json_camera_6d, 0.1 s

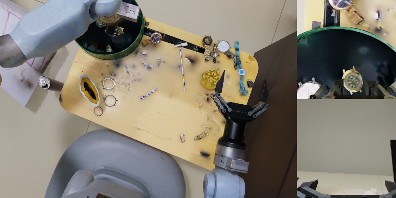R 247 -65 711, 19 -98 1, 98 19 -1, 103. L -113 -250 1012, 0 5 100, -27 96 -5, 32. Camera 1056, 1 -4 -100
{"right": {"position": [0.247, -0.065, 0.711], "rotation": [-0.009, -0.015, -1.000, 0.982, 0.189, -0.012], "gripper": 0.103}, "left": {"position": [-0.113, -0.250, 1.012], "rotation": [0.962, 0.274, -0.018, -0.274, 0.960, -0.048], "gripper": 0.032}}

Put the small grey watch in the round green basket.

{"right": {"position": [0.247, -0.065, 0.711], "rotation": [-0.010, -0.016, -1.000, 0.982, 0.189, -0.013], "gripper": 0.103}, "left": {"position": [-0.116, -0.251, 1.012], "rotation": [0.962, 0.272, -0.013, -0.272, 0.961, -0.048], "gripper": 0.018}}
